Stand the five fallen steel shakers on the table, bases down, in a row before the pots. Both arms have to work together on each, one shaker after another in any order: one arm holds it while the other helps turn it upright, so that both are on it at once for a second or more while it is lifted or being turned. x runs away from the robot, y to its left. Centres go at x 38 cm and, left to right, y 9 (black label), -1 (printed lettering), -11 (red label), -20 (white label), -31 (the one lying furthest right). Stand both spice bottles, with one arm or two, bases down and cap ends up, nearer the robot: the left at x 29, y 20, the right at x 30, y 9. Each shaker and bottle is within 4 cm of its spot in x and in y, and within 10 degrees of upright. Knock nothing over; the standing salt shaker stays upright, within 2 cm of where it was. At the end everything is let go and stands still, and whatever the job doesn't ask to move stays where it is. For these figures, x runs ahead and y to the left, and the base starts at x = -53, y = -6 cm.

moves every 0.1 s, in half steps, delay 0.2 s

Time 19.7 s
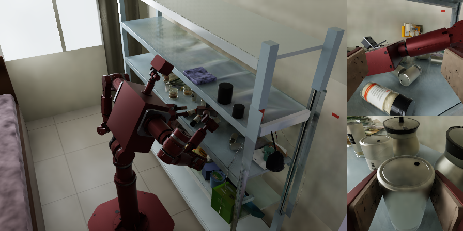C535 R567801706518529594598501480039e521808580 L527784668600491500500499400063e393824686 E500542

R501500498500500500507
R500500500
hold
hold
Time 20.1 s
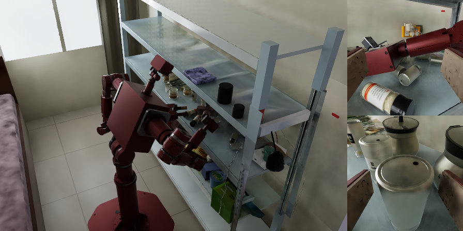C535 R567801706518529594598502480057e521809579 L527784668600491500500499400063e393824685 E500542

R496492482
R492482464
R490472431501494487500
R486464401500490475500
R486468385502482455506
R487472383502474437506
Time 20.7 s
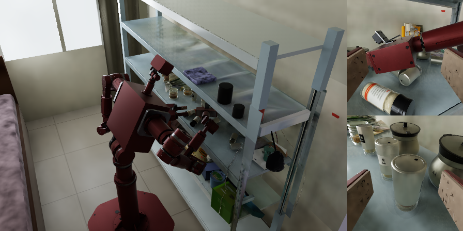C535 R565795692517527595598492484057e523814570 L527784668600491500500499400063e393824685 E500542

R489478380503474433500
R488478381504474434500e533524381
R489476378508476431500e523518376 L519506503501496507505
R490480381510478432500 L536510506499492515505
